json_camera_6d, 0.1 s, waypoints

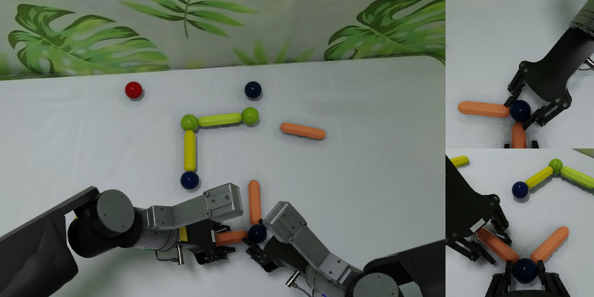R 61 149 823, -59 -22 78, 67 -67 31, 35. L 4 158 824, 64 23 74, 16 89 -42, 32. Camera 830, 0 -42 -91
{"right": {"position": [0.061, 0.149, 0.823], "rotation": [-0.458, -0.706, -0.541, 0.669, -0.674, 0.313], "gripper": 0.035}, "left": {"position": [0.004, 0.158, 0.824], "rotation": [0.755, -0.384, -0.532, 0.162, 0.895, -0.416], "gripper": 0.032}}

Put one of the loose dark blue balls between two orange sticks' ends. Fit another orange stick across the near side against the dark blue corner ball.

{"right": {"position": [0.061, 0.149, 0.823], "rotation": [-0.461, -0.706, -0.539, 0.672, -0.674, 0.308], "gripper": 0.032}, "left": {"position": [0.004, 0.157, 0.822], "rotation": [0.751, -0.385, -0.536, 0.164, 0.896, -0.413], "gripper": 0.033}}
